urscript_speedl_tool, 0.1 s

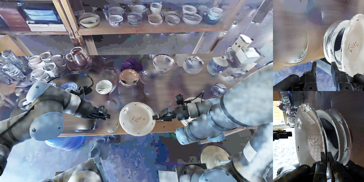R 119 655 235, -93 37 -7, 37 93 -3, 6. L -137 607 220, 58 82 2, 82 -58 5, 26. Camera 753, 2 85 53, 100 -3 0

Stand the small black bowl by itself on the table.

speedl(in_tool([0.021, 0.011, -0.075, -0.08, -0.04, 0.06]), a=5) # right
rq_move(254) # right
speedl(in_tool([0.000, 0.000, 0.000, 0.00, 0.00, 0.00]), a=5) # left
rq_move(179) # left
